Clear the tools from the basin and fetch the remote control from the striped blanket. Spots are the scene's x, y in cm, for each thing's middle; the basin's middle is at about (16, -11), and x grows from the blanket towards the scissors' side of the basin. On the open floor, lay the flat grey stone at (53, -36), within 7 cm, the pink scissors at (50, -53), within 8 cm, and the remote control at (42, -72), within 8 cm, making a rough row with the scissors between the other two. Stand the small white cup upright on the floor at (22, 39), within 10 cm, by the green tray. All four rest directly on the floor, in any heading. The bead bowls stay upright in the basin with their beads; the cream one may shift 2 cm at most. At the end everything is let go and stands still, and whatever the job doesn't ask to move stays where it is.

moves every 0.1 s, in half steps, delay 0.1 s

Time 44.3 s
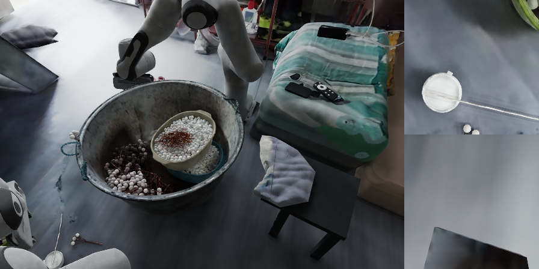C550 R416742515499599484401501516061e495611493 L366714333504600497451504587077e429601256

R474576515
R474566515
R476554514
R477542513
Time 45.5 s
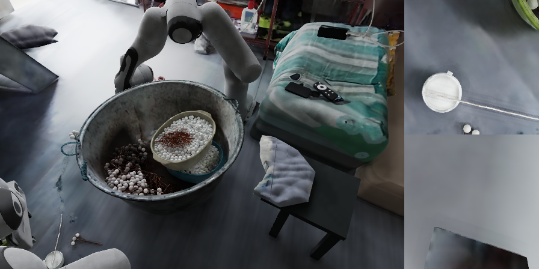C550 R414760516499599485401502516061e482622491 L366714333504600497451504587077e429601256

R487522510
R486520508
R486516508
R487514510
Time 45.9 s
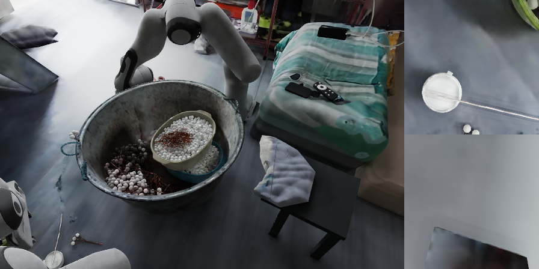C550 R414762516499599485401502515061e481623491 L366714333504600497451504587077e429601256

R489512509
R489512509500498504518
R489512509500498504518
R490512508501498502513
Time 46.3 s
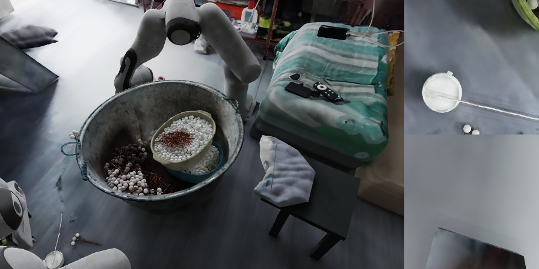C550 R413762516498599485401500515079e481624491 L366714333504600497451504587077e429601256

R496512505
R499510503
R500506500
hold
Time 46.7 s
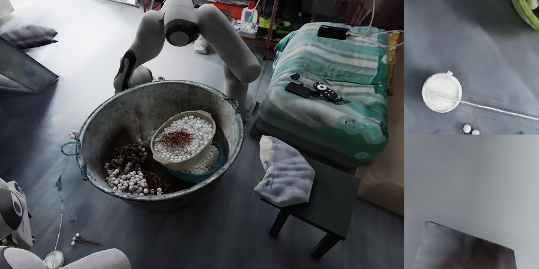C550 R412763517498599485401500514078e480625491 L366714333504600497451504587077e429601256

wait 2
R502496499
R502498499
R503498498
R503498498
R503498498
R503498498
R503498498
R503498498
R503498498
R503498498
R503498498
R502498499
R503460505
R503424510
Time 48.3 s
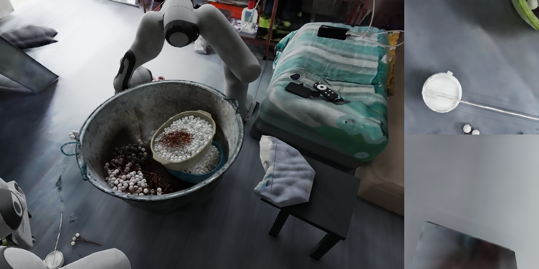C550 R412763517498599486401500514078e480624491 L366714333504600497451504587077e429601256

R507380505500496500500
R512350493499494498500
R520334475499490498500
R529330461499488498500
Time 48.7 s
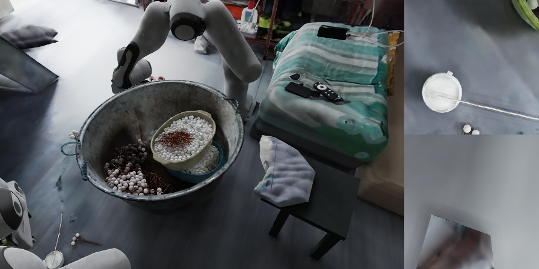C550 R411749518497599488401498511078e488617492 L366714333504600497451504587077e429601256

R536332453500486496500
R537336452500486496500
R538338454500486496500
R537338459501488497500
